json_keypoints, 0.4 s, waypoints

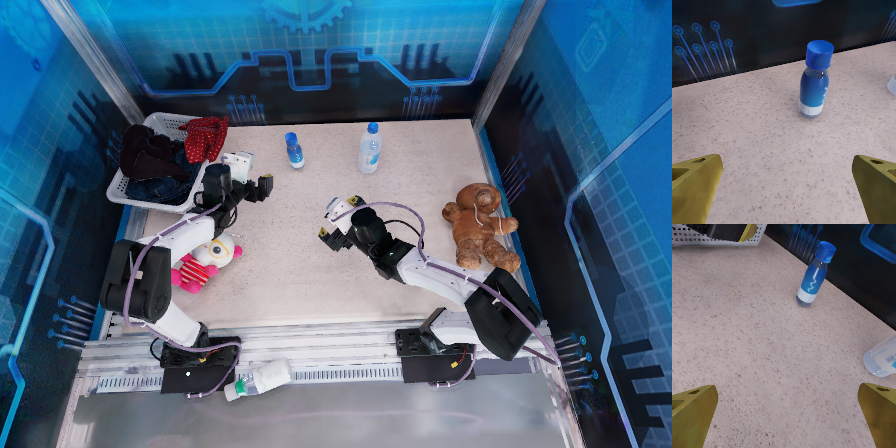R 306 -67 150, 75 48 -45, 64 -71 30, 92. L 455 167 152, 84 -32 -43, -35 -94 1, 84. Camera -144 -49 978, 46 -1 -89, -5 -100 -1
{"right": {"points": [215.6, -124.4, 204.2, 269.8, -26.7, 132.9, 341.5, -106.4, 166.9]}, "left": {"points": [354.1, 205.2, 204.0, 436.7, 117.8, 152.5, 473.3, 215.3, 151.2]}}

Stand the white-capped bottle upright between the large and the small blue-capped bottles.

{"right": {"points": [165.8, -99.5, 222.6, 197.9, -11.6, 128.6, 283.6, -74.4, 167.3]}, "left": {"points": [329.8, 246.9, 253.5, 401.9, 161.6, 185.0, 440.3, 259.4, 184.2]}}
